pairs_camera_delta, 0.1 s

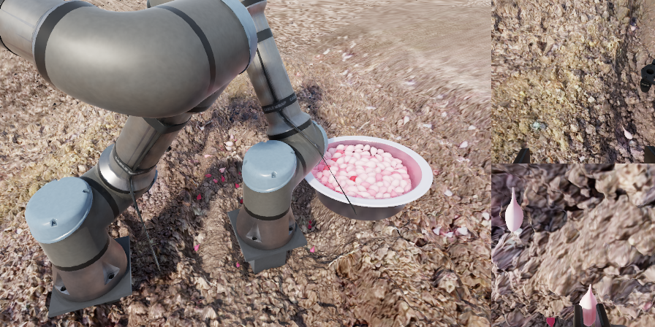R -285 -57 1141, 21 92 35, 24 -39 89, 13. L -516 -285 732, -14 42 90, 95 -20 24, 88. Camera 753, 0 -79 -61

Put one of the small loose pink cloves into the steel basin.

R: position x=-1 y=-3 z=-1 rotation rx=+0.1 ry=-0.2 rz=+0.1 grip=-13
